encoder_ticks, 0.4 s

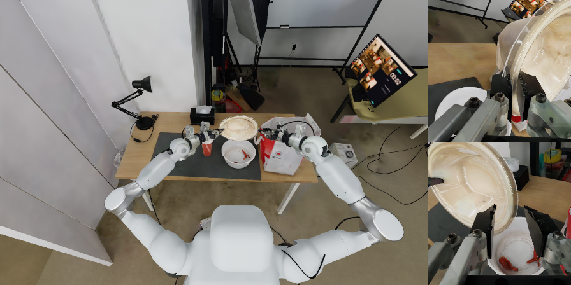R joints 57 20 -70 100 115 -39 0, 613 -179 410, 71 59 -39, 55 -81 -22, 33. L joints -19 -37 37 -98 -113 26 -8, 649 34 372, 64 -73 -23, -61 -67 43, 10. Camera -107 64 1179, 63 2 -78, 2 -100 0
2699,2278,1251,3183,3358,1602,2043,33,1837,1626,2471,929,758,2345,1962,10

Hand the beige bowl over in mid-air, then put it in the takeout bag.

2700,2315,1190,3167,3362,1680,2034,32,1837,1626,2471,929,758,2345,1962,6
